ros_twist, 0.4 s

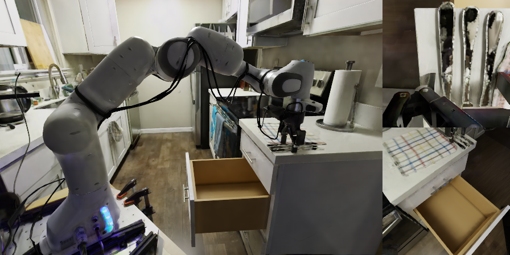R 665 -371 5, 0 1 -100, 69 72 1, 78. Camera -127 -564 367, 68 65 -35, 69 -73 -2

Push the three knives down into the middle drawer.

twist: {linear: {x: 0.002, y: 0.000, z: 0.001}, angular: {x: -0.01, y: 0.00, z: 0.00}}
gripper: {position: 0.038}
